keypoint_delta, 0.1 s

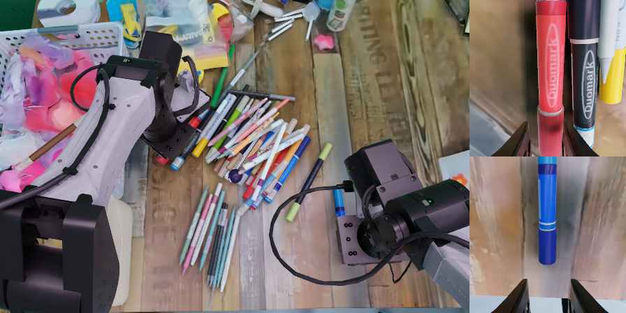R 195 638 64, 0 100 -1, 100 0 6, 29. L -123 690 252, 0 100 2, 79 1 -61, 25. Camera 723, 0 95 31, 100 0 0

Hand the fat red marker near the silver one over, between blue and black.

R500500500496501499505501500 L498504499497500501504500495
